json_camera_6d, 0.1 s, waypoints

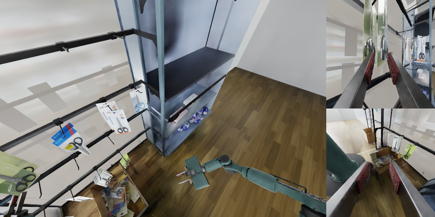R 100 415 654, -85 50 19, -26 -71 66, 30. L -594 361 458, 0 -95 31, 100 0 -2, 20. Base. Camera 1383, 0 -68 -73
{"right": {"position": [0.100, 0.415, 0.654], "rotation": [-0.463, -0.507, -0.727, -0.262, -0.705, 0.659], "gripper": 0.030}, "left": {"position": [-0.594, 0.361, 0.458], "rotation": [-0.019, -0.307, -0.951, 1.000, -0.004, -0.019], "gripper": 0.020}, "base": [0.000, 0.000, 0.000]}

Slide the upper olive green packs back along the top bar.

{"right": {"position": [0.100, 0.416, 0.654], "rotation": [-0.458, -0.511, -0.727, -0.258, -0.706, 0.659], "gripper": 0.030}, "left": {"position": [-0.590, 0.378, 0.449], "rotation": [0.010, -0.475, -0.880, 0.996, -0.070, 0.049], "gripper": 0.020}, "base": [0.000, 0.000, 0.000]}
